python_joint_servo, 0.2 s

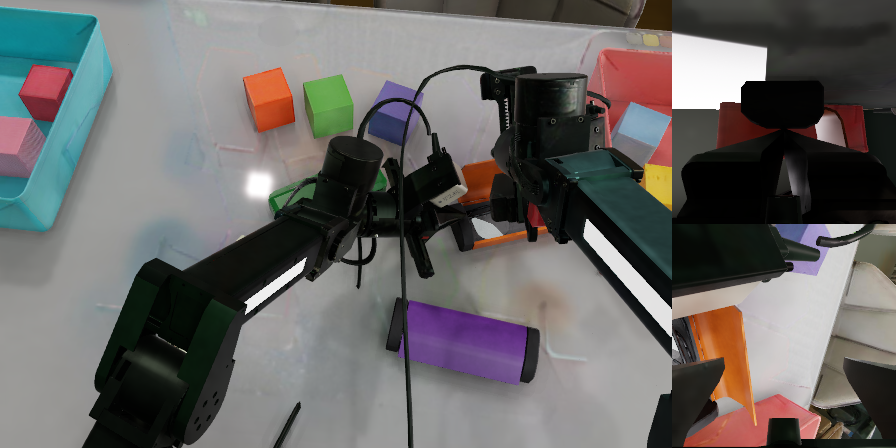R joints 11 135 104 -11 4 84, 616 -154 141, 72 8 -69, 66 20 72, 97. L joints -22 164 124 6 43 27, 555 -119 45, 28 -87 -40, 95 30 0, 0. Camera 137 2 762, 48 4 -87, 8 -100 0
right.servo_j([0.192, 2.352, 1.813, -0.200, 0.067, 1.469])
right.gripper.move(0.097)
left.servo_j([-0.386, 2.870, 2.159, 0.103, 0.743, 0.467])
left.gripper.move(0.000)

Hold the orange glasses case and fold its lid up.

right.servo_j([0.195, 2.327, 1.776, -0.181, 0.057, 1.466])
left.servo_j([-0.383, 2.847, 2.149, 0.075, 0.735, 0.472])
